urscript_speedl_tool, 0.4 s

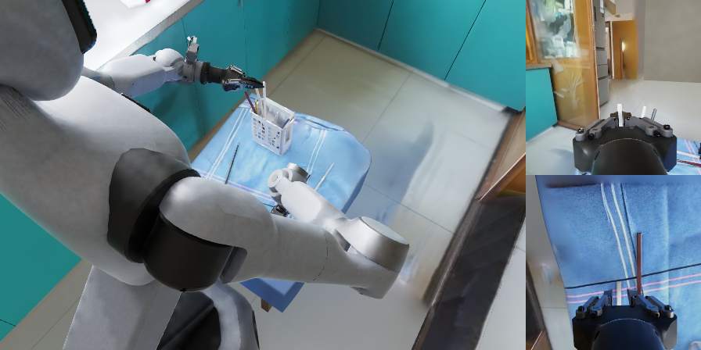R 123 1116 597, 19 94 29, -84 0 54, 26. L -4 869 906, 98 14 -16, -16 -1 -99, 7. Camera 1136, 0 84 55, 100 0 0

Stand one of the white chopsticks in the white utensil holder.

speedl(in_tool([0.008, 0.000, 0.017, 0.00, 0.00, 0.00]), a=5) # right
rq_move(180) # right
speedl(in_tool([-0.019, 0.002, 0.003, 0.00, 0.00, 0.00]), a=5) # left
rq_move(255) # left
